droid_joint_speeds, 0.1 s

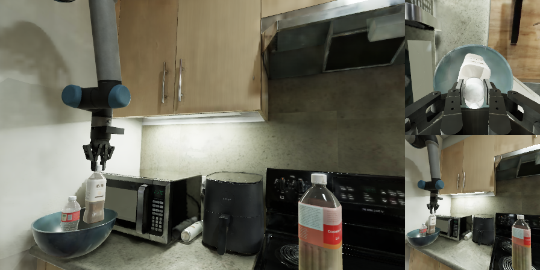R joints -175 -26 102 -166 -90 95, 559 185 339, 0 0 -100, -100 0 0, 29. Camera -27 -488 412, 93 37 8, 36 -93 3

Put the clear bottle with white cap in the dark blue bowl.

[0.15, 0.48, -0.39, -0.09, 0.00, 0.15, 1.00]
